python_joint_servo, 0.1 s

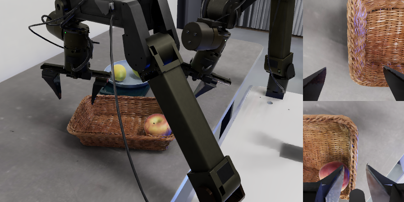R joints 67 101 82 -55 15 131, 193 34 120, 31 13 -94, -87 -37 -33, 32. L joints -16 127 122 -79 -6 50, 438 193 123, 9 7 -99, -91 -40 -11, 83. Camera -61 705 545, 40 -75 -53, -88 -48 1
right.servo_j([1.174, 1.770, 1.424, -0.959, 0.270, 2.294])
right.gripper.move(0.032)
left.servo_j([-0.280, 2.210, 2.135, -1.386, -0.109, 0.872])
left.gripper.move(0.083)

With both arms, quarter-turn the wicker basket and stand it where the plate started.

right.servo_j([1.154, 1.810, 1.381, -0.871, 0.265, 2.277])
right.gripper.move(0.045)
left.servo_j([-0.273, 2.210, 2.034, -1.284, -0.099, 0.879])
left.gripper.move(0.045)
